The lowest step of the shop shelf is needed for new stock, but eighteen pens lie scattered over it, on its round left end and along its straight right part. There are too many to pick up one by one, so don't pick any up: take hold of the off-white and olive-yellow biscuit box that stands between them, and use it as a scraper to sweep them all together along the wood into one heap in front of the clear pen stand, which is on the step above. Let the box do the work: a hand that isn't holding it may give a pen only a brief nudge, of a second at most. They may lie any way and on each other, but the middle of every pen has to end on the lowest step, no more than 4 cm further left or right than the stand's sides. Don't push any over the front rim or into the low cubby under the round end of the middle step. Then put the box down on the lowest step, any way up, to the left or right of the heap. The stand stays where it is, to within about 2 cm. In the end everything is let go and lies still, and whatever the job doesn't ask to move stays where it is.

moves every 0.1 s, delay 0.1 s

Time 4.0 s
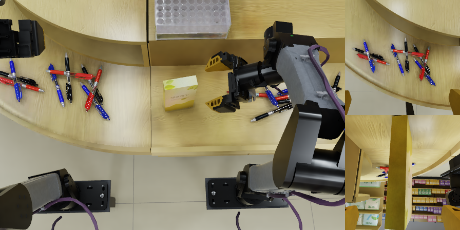C573 R524675322421561503499504400080 L424632328498588547600501503093

R495494494495502505500
R495494494495502505500
R495494493495501505500
R496495493495501504500
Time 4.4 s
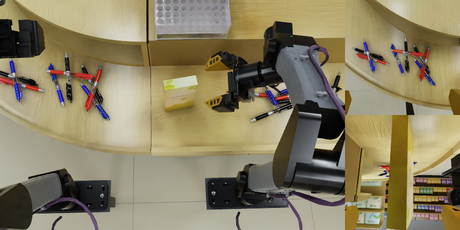C573 R523675322420560503498503400080 L424632328498588547600501503093

R497496494496501503500
R498497494496500502500
R499498495497500501500
R500498496
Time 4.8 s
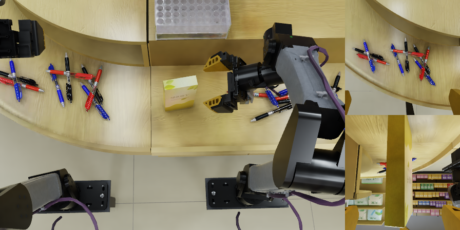C573 R523674321418558502497500400080 L424632328498588547600501504093

hold
hold
hold
hold
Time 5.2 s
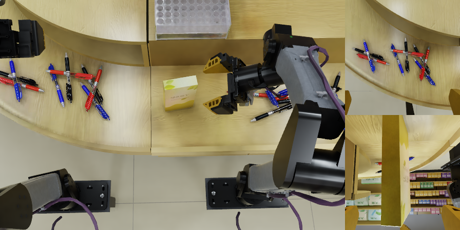C573 R522674321418557501497498400080 L424632328498588547600501504093

hold
R500497504
R499494507
R492497509
R484501511
R474510510
R467518511503501499500
